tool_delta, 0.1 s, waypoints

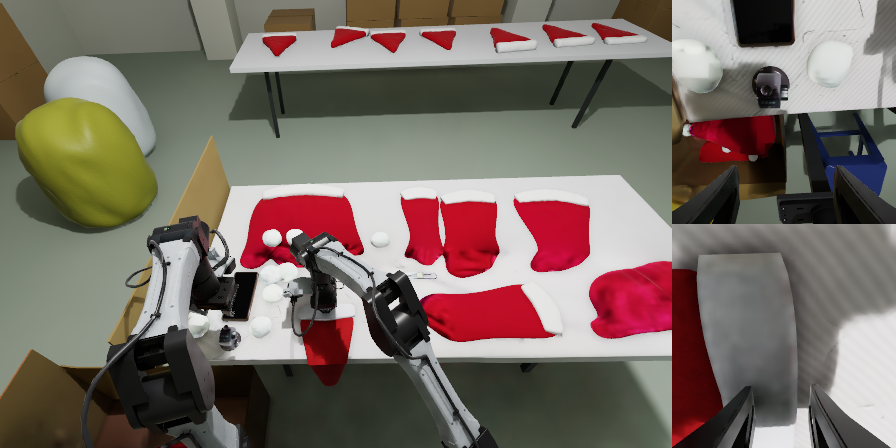R -57 829 487, 1 100 0, -2 0 100, 36. L -292 675 387, 0 100 -1, 100 0 -6, 60. Camera 852, -2 72 69, 100 3 0

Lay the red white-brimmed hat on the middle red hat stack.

R500500499500500499464 L500499500500499501500
